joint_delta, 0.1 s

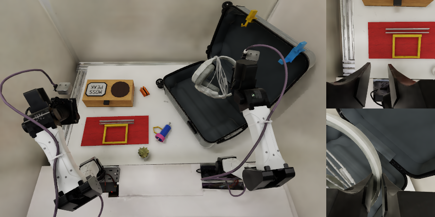R joints 6 67 82 -44 29 5, 321 -351 351, 81 -41 -42, -37 -91 17, 13. L joints 30 55 77 -73 18 22, 192 369 279, 67 3 -74, 3 -100 -1, 31. Camera -180 5 950, 52 -2 -86, -2 -100 2

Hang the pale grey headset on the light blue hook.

R492441459662525345487 L500500500500500500501
